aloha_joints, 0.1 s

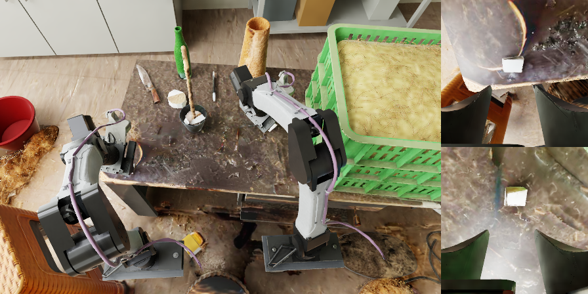R joints 21 114 89 -54 35 74, 407 -150 80, 35 -48 -81, -83 -55 -4, 65. L joints 23 80 49 -37 17 35, 266 311 65, 44 -13 -89, -26 -97 1, 62. Camera -106 19 850, 48 -2 -88, -5 -100 0
[0.403, 1.401, 0.847, -0.644, 0.290, 0.608, 0.71, 0.365, 1.987, 1.549, -0.938, 0.605, 1.295, 0.75]

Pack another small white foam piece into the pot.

[0.403, 1.401, 0.847, -0.644, 0.290, 0.608, 0.72, 0.343, 2.029, 1.507, -0.869, 0.667, 1.246, 0.75]
